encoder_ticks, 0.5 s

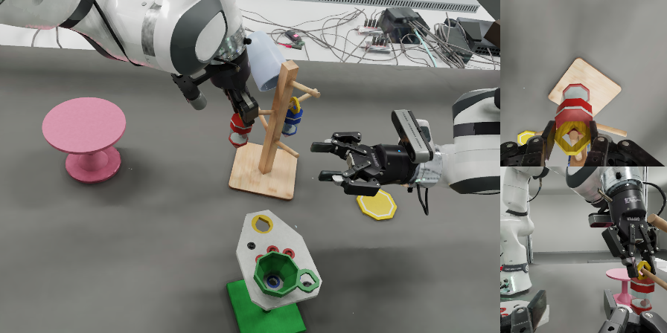R joints 102 35 -70 -151 138 77 -144, 350 -72 241, 4 100 3, 100 -4 -1, 64. L joints -23 14 -19 -116 -11 147 -145, 479 54 238, 12 -34 -93, 93 38 -2, 38. Camera -116 197 787, 63 -19 -75, -13 -98 14
3211,2446,1252,334,3617,2920,404,64,1785,2204,1834,729,1923,3717,399,38

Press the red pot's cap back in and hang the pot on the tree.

3211,2446,1252,334,3617,2920,404,64,1782,2215,1835,741,1929,3716,395,0
